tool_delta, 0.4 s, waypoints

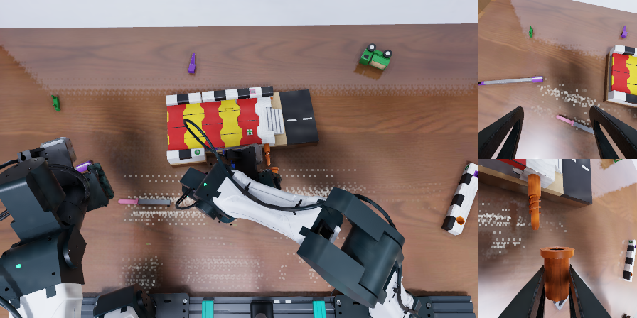R 63 728 224, 55 68 49, 77 -64 3, 21. L -306 582 191, -25 68 69, 94 1 33, 68. Camera 794, -2 93 35, 100 2 0

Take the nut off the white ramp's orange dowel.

R519554492521489507498 L500500500500500500499
